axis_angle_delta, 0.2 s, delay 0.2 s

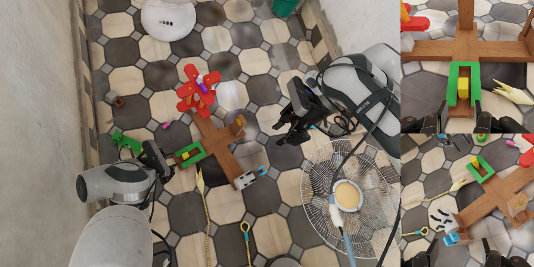R 466 -229 272, -20 51 -84, 90 -24 -36, 60. L 484 106 108, 21 -67 -72, -95 -31 0, 39. Camera 308 115 1003, 27 -14 -95, -21 -97 8

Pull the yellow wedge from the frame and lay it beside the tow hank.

right position: 0.0 0.0 0.0; rotation: 0.54 -0.77 -0.34 0.1; gripper: 6.0
left position: 1.1 -3.6 -3.3; rotation: 0.22 -0.97 0.05 0.8; gripper: 4.0
